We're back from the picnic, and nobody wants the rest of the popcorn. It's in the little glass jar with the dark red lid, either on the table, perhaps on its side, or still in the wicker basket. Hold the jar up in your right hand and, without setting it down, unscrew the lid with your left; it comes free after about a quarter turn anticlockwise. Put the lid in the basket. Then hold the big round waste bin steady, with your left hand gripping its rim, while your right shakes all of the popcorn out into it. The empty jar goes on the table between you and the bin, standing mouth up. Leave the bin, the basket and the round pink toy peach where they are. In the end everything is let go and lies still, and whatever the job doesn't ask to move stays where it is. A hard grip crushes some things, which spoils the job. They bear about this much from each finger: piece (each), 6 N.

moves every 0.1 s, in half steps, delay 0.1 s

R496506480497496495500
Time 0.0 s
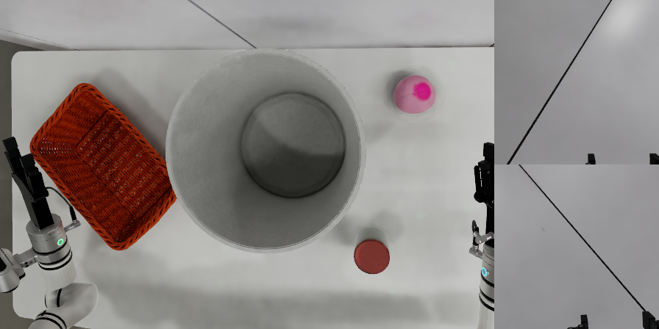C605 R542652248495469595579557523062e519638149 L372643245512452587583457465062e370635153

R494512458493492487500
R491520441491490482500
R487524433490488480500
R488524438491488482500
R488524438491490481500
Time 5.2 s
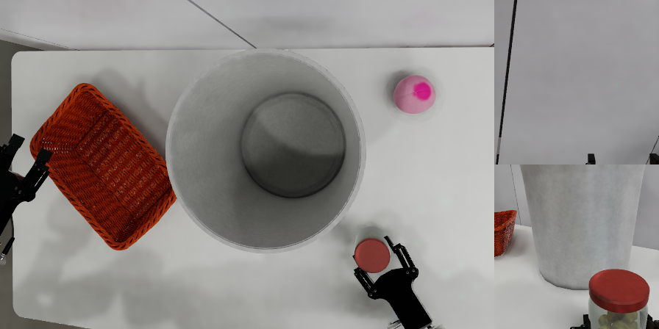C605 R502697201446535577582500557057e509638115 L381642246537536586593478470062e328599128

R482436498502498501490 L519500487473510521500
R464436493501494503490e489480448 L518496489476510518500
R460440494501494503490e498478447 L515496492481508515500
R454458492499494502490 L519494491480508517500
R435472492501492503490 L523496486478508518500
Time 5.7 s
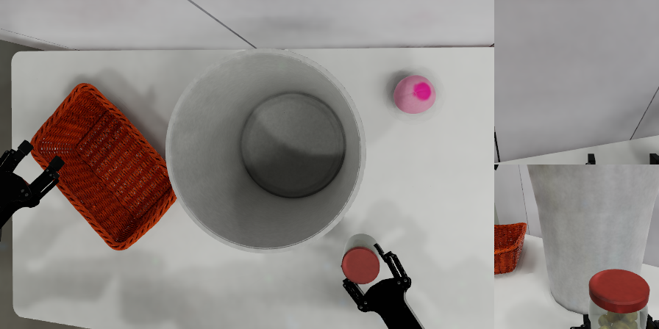C605 R496685200444536575580499560057e505635108 L385642243536558573593483468062e324587140

R435478494503490505490 L521492488483508515500
R432476496501490504490e499484470 L521494486481508515500
R423476497501490504490e501480465 L526496479476508518500
R443478495503492505490 L521490488483506514500
R442482497501492504490 L526490485483508514500
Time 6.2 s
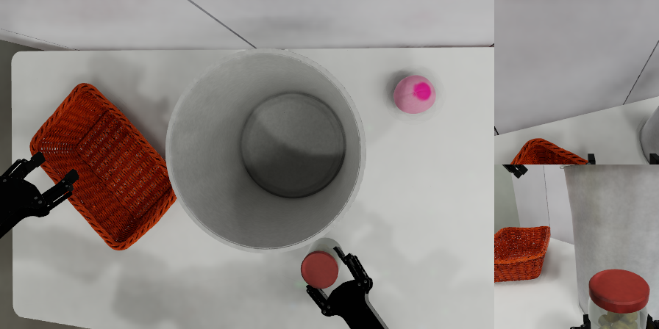C605 R482681199438536570575499567057e502632103 L392641238531575558593489464062e325574156

R422476501501490504490 L529496474476508518500
R437476501503492505490e511486478 L528490484483506514500
R440478504503492505490e524486476 L532488479481506513500
R431478499501490504490 L540494464474508517500
R418472501500488506490 L552490462476512518500
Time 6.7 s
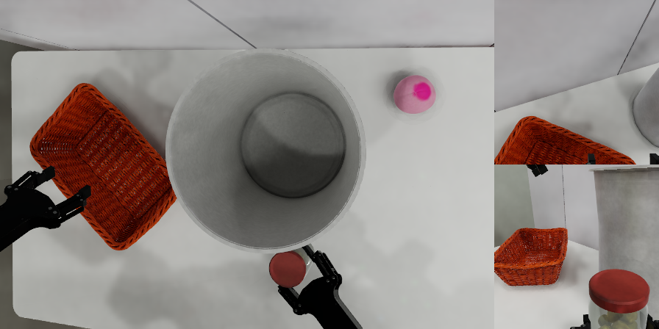C605 R467678199433537564568498573057e502631101 L399641231521590538592495461062e335566173

R419472504500490506490 L552490462476512516500
R420472506502490507490e521498494 L548492461479508514500
R422470507501490509490e535498496 L547492462482508511500
R430476503500490506490 L543494463484508510500
R428474503500490506490 L539496464484506510500
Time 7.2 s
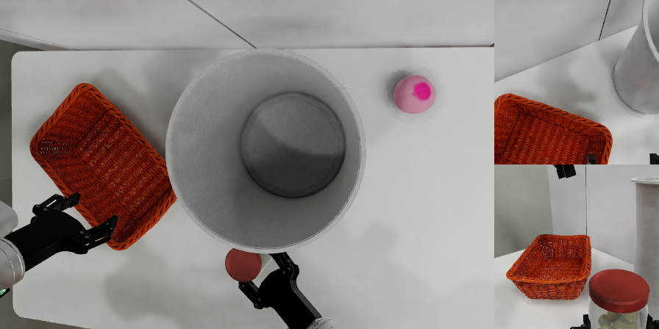C605 R453675201428537559563499578057e503632102 L409639222513597521590498456062e349562187

R429472505502490507490e524506512 L536496465487506508500
R431470506502490507490e535508515 L535496469489504509500
R439476500500490506490 L530498472489504507500
R439476500500490506490 L530498472490506505500
R439476500500492506490 L523498474492504506500
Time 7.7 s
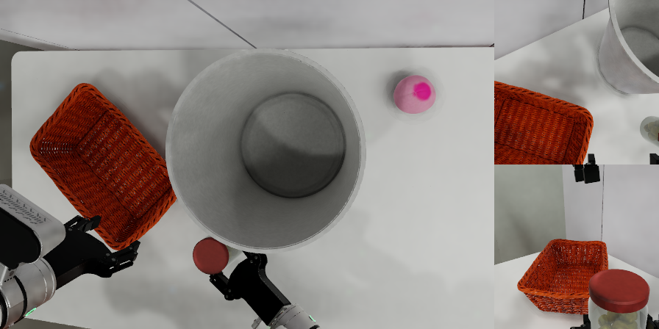C605 R440672204424538553557499582057e507634107 L417638214506599509588499452062e362560194

R440474498501492509490e531508520 L522498476492502506500
R444474497501492509490e545508525 L520498477492502504500
R452482493500492506490 L519498479494502505500
R454484492498492506490 L516500482494502505500
R455484490498492508490e524506524 L515500486
